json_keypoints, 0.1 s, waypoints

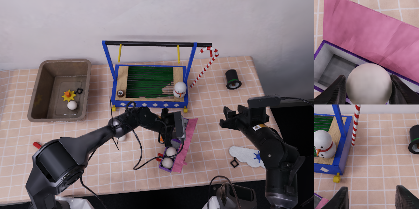R 250 -306 263, 77 6 -63, 6 -100 -2, 39. L 245 -142 101, -1 -64 -77, -100 1 0, 39. Camera 4 -29 856, 43 -5 -90, -8 -100 2
{"right": {"points": [157.4, -313.3, 339.0, 248.1, -276.1, 263.7, 251.8, -335.2, 262.3]}, "left": {"points": [246.2, -65.8, 193.7, 215.5, -141.9, 101.4, 274.2, -142.8, 101.3]}}

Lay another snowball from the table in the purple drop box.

{"right": {"points": [158.0, -313.0, 338.4, 248.5, -275.5, 262.9, 252.3, -335.5, 261.6]}, "left": {"points": [246.2, -65.6, 193.4, 208.9, -141.9, 101.3, 280.9, -142.8, 101.0]}}
